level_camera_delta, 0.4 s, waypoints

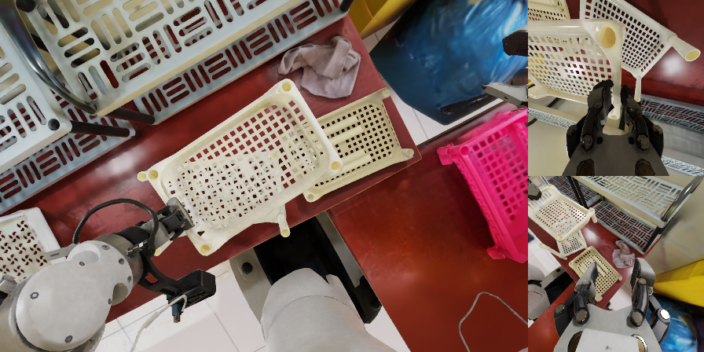R 318 372 115, -82 47 31, 36 0 93, 61. L -152 470 -115, 21 97 14, -81 25 -52, 13. Camera 733, 0 100 -10, 100 0 0

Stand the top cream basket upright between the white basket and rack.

R500500500500500500499 L367498425500473500487
